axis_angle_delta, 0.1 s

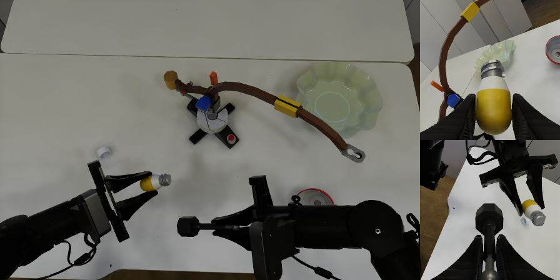R 193 -27 302, 1 86 -51, 90 22 37, 9. L 263 109 243, 54 -82 -19, -76 -38 -53, 28. Camera 106 -16 863, 38 3 -93, 9 -100 0

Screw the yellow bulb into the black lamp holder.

right gripper: 0.0
left position: -2.8 -1.2 0.1; rotation: -0.35 0.16 -0.92 5.9; gripper: 2.4
